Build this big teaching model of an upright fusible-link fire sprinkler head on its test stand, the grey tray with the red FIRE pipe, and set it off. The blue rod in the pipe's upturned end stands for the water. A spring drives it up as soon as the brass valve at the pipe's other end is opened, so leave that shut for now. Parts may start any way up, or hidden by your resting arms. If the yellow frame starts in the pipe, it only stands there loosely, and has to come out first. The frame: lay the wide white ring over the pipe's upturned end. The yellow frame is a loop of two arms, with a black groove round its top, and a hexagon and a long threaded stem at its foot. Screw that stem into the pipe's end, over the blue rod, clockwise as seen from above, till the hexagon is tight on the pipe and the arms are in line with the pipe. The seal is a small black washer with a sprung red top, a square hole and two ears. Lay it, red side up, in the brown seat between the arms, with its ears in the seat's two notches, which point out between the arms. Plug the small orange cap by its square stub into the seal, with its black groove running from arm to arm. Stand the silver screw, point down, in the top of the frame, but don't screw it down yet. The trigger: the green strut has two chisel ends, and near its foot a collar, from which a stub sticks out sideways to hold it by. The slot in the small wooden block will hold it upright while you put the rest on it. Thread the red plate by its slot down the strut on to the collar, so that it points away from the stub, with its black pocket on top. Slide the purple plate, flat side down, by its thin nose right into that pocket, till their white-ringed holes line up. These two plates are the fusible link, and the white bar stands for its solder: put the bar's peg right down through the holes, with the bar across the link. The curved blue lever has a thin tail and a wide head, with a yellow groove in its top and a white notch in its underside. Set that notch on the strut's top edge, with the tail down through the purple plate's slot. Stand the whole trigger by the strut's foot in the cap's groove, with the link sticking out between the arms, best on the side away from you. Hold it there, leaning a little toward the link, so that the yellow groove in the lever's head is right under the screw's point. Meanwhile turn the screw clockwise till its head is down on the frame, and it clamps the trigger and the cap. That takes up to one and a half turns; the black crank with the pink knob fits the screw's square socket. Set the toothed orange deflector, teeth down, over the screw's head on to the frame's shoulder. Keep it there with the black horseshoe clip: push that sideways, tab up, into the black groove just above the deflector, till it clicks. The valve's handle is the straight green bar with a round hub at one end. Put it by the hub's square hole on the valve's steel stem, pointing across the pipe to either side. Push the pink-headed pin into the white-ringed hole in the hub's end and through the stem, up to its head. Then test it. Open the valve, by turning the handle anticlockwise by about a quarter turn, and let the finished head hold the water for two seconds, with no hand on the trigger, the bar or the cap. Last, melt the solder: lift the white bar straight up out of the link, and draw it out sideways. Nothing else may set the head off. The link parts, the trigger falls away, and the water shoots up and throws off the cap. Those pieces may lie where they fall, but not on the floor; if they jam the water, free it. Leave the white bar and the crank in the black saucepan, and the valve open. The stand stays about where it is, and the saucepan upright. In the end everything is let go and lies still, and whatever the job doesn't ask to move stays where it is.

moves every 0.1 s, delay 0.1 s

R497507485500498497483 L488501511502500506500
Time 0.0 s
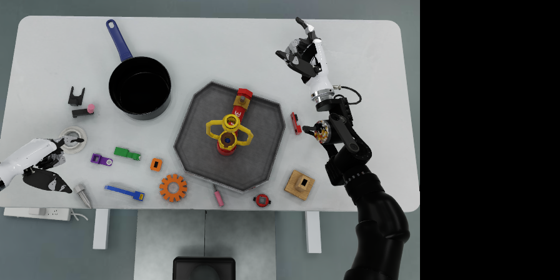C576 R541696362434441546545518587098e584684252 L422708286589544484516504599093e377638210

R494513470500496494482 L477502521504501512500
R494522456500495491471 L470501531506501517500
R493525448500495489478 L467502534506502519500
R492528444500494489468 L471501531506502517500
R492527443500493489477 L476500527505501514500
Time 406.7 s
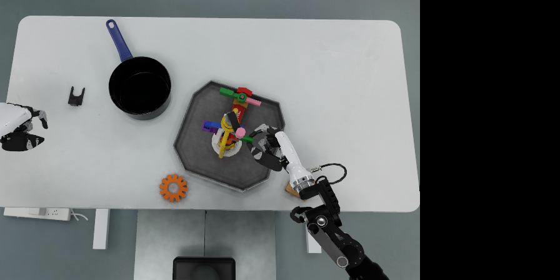C576 R521723305405493532531504595014e593706210 L400710305563577489518499598021e378639219

R494500502
R494500502
R494500503
R493500503
R494500502
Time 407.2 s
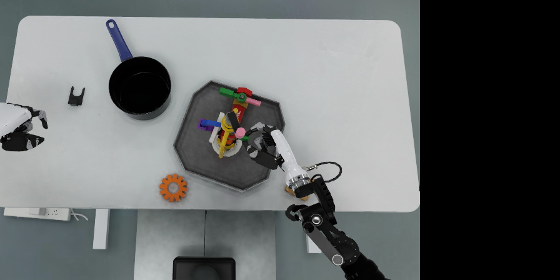C576 R518723307405493532531504595014e592708212 L400710305563577489518499598021e378639219

R494500502
R494500503
R494500503
R496500501
hold
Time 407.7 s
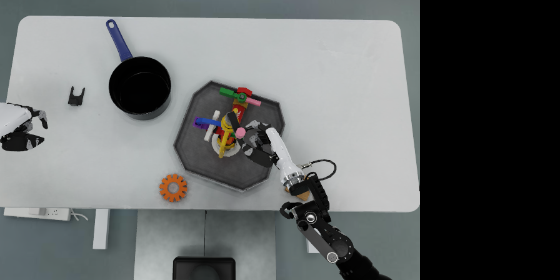C576 R515723307405493532531504595014e590708213 L400710305563577489518499598021e378639219

hold
hold
hold
R499500499499500500491
hold
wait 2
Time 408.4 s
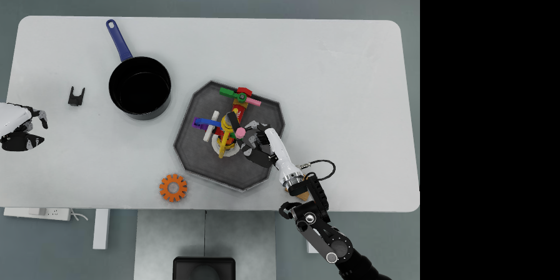C576 R515723307405493532532505595014e590709213 L400710305563577489518499598021e378639219

hold
R500501500
R500503500
R500504500
R500505500500501499491
R500504500
R500503499
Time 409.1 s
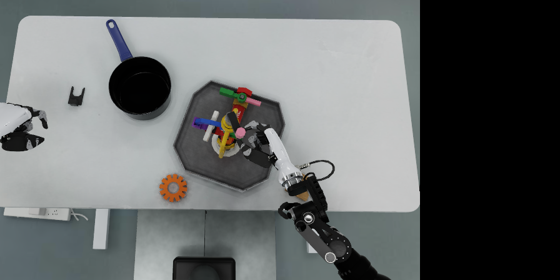C576 R515724307406493532532504595014e589709213 L400710305563577489518499598021e378639219

R501502499
R501502500
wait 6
L514493497501505503500
L527486494502510506500
L542475494505516508500
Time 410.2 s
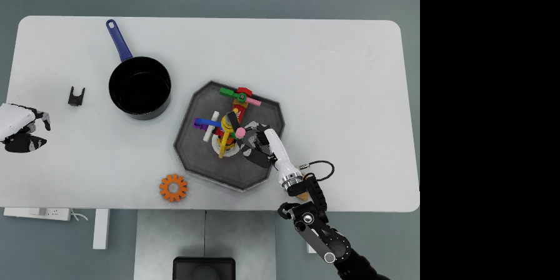C576 R515724307406494533532504595014e589709213 L405708303558580484525500597021e378638219

L549472493507519510500
L554471492509520511505
L555473491510520512505
L556475491511521512506
L555476491511521512505
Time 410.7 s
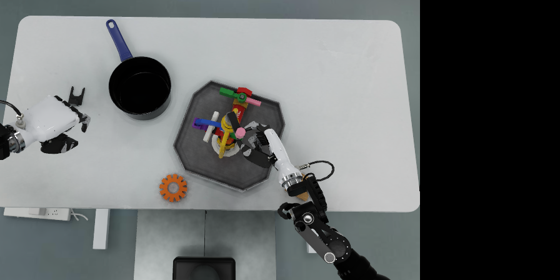C576 R515724307406494533532504595014e589709213 L428698300536591480554498584023e379635219

L554478491513520511506
L554480491514520511505
L553483490514520510505
L553484490515520510505
L552486489516520509505
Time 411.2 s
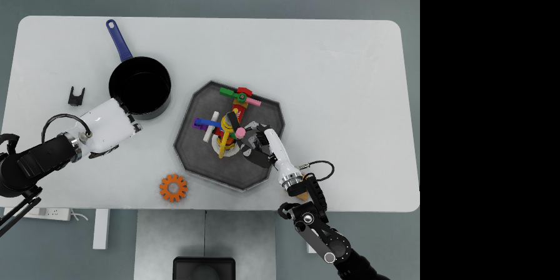C576 R515724307406494533532504595014e589709213 L454688296511599493580495560028e385630228

L552487489516520509500
L551489489516520508500
L551490488517520507500
L551492488517520506500
L551493488516521506500
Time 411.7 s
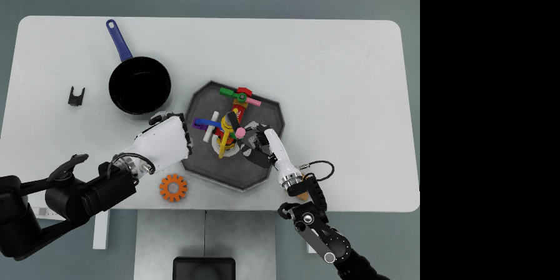C576 R515724307406494533532504595014e589709213 L482682292497597524597496525029e397624240

L550495488516521505500
L550495488516521504500
L545497488514519503500
L540498490512516502500
L531500492510513501500
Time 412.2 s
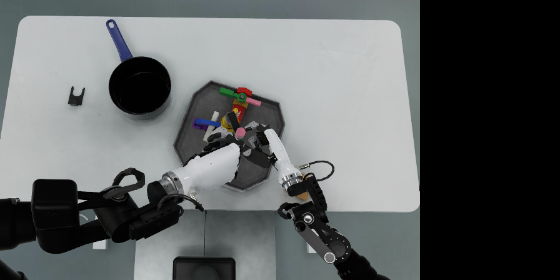C576 R515724307406494533532504595014e589709213 L503680289502588548600501494029e409621249

L525502495508511501500
L516505508504506501500
L509507519
L503505514
L501502504
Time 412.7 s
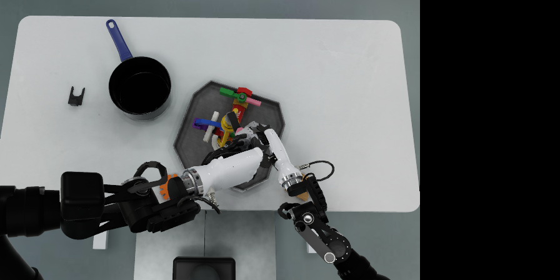C576 R515724307406494533532504595014e589709213 L512681293507583555598504482029e416622253

hold
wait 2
L501501506
L502502512
L502502511
L501502507
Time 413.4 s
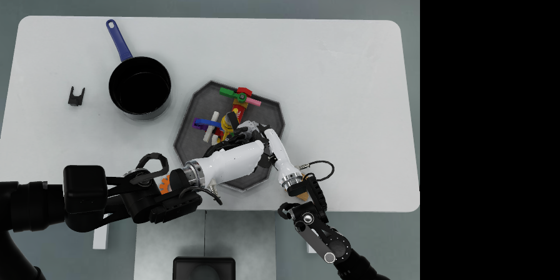C576 R515724307406494533532504595014e589709213 L513682296507583555598504482030e417623254

L501502506
L501502506
L501501503e504495498
Le503494497
L502496500
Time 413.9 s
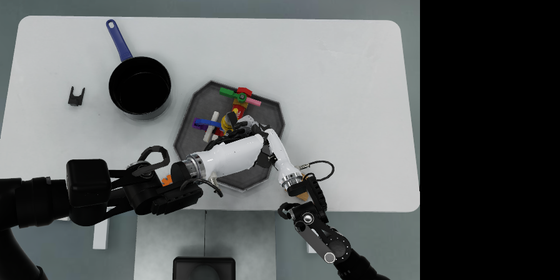C576 R515724307406494533532504595014e589709213 L513683298507584555598504482030e418623255

L501498500
hold
hold
L500499500499500500467
L500499500499500500467
